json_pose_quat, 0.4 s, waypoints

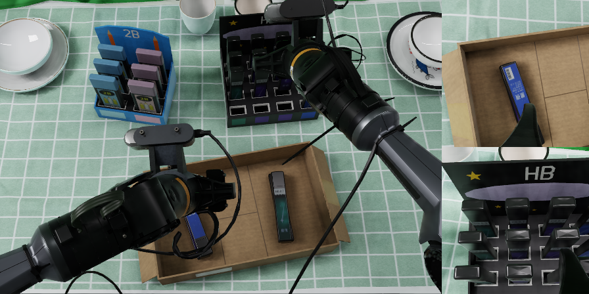R 462 -105 177, 67 8 -74, 11 -99 0, 22. L 228 50 179, 39 -16 -91, 1 -98 17, 64. Camera 4 -2 851, 39 2 -92, 1 -100 -1
{"right": {"position": [0.462, -0.105, 0.177], "rotation": [0.022, -0.931, -0.050, -0.362], "gripper": 0.022}, "left": {"position": [0.228, 0.050, 0.179], "rotation": [0.085, 0.976, 0.023, 0.199], "gripper": 0.064}}

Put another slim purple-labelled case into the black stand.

{"right": {"position": [0.463, -0.105, 0.173], "rotation": [0.021, -0.932, -0.051, -0.359], "gripper": 0.000}, "left": {"position": [0.228, 0.047, 0.175], "rotation": [0.089, 0.977, 0.023, 0.194], "gripper": 0.065}}
